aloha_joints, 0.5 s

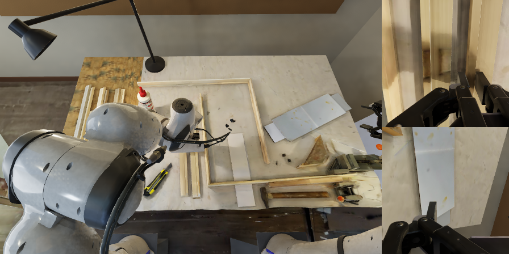R joints -8 16 -42 -124 77 124 -34, 508 -647 194, 69 28 -67, 62 25 74, 89. L joints -12 20 -11 -136 9 156 -35, 458 90 23, 0 0 -100, -4 100 0, 18. Camera 104 66 926, 44 0 -90, -1 -100 0
[-0.218, 0.350, -0.194, -2.376, 0.158, 2.718, -0.606, 0.20, -0.133, 0.275, -0.727, -2.164, 1.337, 2.163, -0.594, 1.00]

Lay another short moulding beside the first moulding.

[-0.208, -0.013, -0.222, -2.441, 0.062, 2.521, -0.538, 0.27, -0.133, 0.275, -0.727, -2.164, 1.337, 2.163, -0.594, 1.00]
